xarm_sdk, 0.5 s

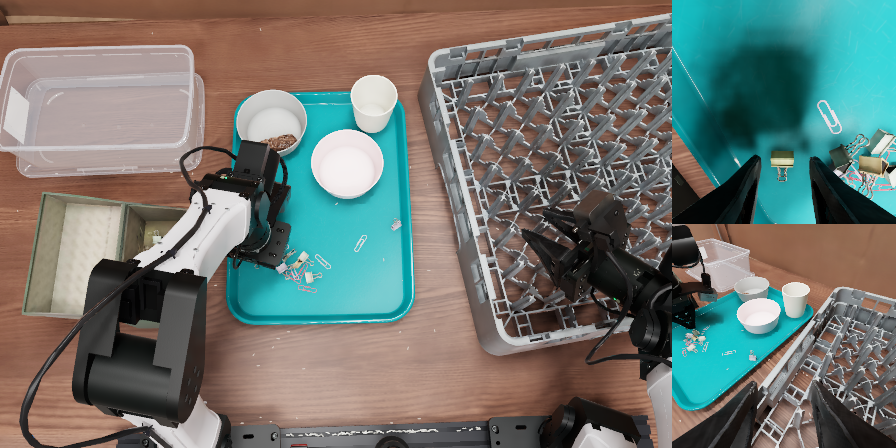R 272 -206 204, 69 60 -40, 65 -76 -2, 39. L 299 183 29, 1 -1 -100, -30 -96 0, 36. Camera 61 61 906, 30 0 -95, -3 -100 -1
right.set_servo_cartesian([272.4, -206.2, 203.8, -177.9, -66.4, 38.6])
right.set_gripper_position(356)
left.set_servo_cartesian([298.7, 182.9, 28.7, 179.7, -0.5, -17.2])
left.set_gripper_position(326)

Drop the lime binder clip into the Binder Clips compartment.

right.set_gripper_position(362)
left.set_servo_cartesian([295.1, 185.6, 18.7, 179.4, 1.5, -16.7])
left.set_gripper_position(313)
